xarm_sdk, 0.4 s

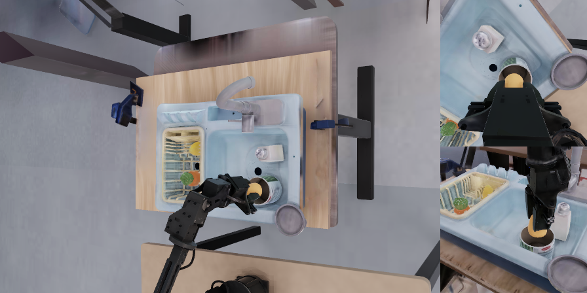R 261 -86 119, 0 0 -100, -74 -68 0, 25. Camera 326 -515 820, 4 58 -82, -3 -82 -58
arm.set_servo_cartesian([261.3, -86.5, 119.3, 179.9, -0.3, -47.5])
arm.set_gripper_position(422)

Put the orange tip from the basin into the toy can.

arm.set_servo_cartesian([260.5, -88.0, 97.0, 179.9, 0.0, -47.4])
arm.set_gripper_position(326)
